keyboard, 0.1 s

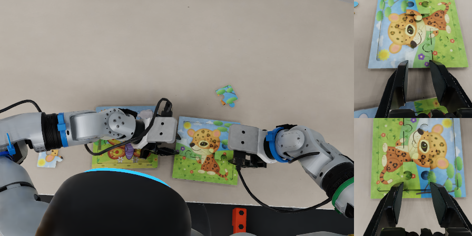R 125 652 136, -57 82 8, 14 0 99, 38. L -3 658 152, 74 67 -9, -12 -1 -99, 29. Camera 672, 0 95 31, 100 0 0

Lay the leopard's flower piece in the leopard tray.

R> x3
